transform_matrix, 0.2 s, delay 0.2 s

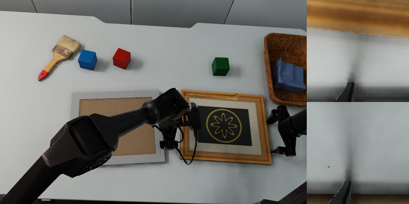R 269 -451 15, -1 16 -99, -100 3 2, 99. L 284 -89 13, 0 2 -100, -100 -6 0, 99. Camera 3 1 852, 42 -5 -91, 0 -100 6
right matrix: -0.034 -0.999 -0.012 0.269 -0.987 0.032 0.157 -0.451 -0.156 0.017 -0.988 0.015; gripper: 0.099
left matrix: 0.059 -0.998 -0.001 0.284 -0.998 -0.059 0.019 -0.089 -0.019 0.000 -1.000 0.013; gripper: 0.099

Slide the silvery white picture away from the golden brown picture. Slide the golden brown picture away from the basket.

right matrix: -0.032 -0.999 -0.002 0.275 -0.986 0.031 0.165 -0.397 -0.165 0.008 -0.986 0.016; gripper: 0.100
left matrix: 0.055 -0.998 -0.010 0.283 -0.989 -0.056 0.136 -0.022 -0.137 0.003 -0.991 0.010; gripper: 0.100
